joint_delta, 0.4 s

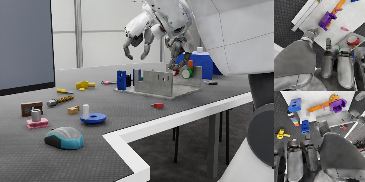R joints 118 -13 -51 88 -76 -6 2, 453 13 126, 1 0 -100, -72 -69 0, 28, tips -52 -78 196, -49 -113 195, -28 -79 94, -8 -80 88, 11 -86 81. L joints 114 -18 -50 119 -130 5 -26, 314 -20 91, 48 9 -87, 21 -98 1, 29, tips -50 80 190, -48 118 191, -26 85 90, -5 87 85, 13 92 75. Camera -397 926 251, 67 -72 -20, -73 -68 0

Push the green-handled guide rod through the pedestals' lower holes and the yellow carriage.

R510496503506505507503503t500500500i500500500m500500500 L496488511508495513506503t500500500i500500500
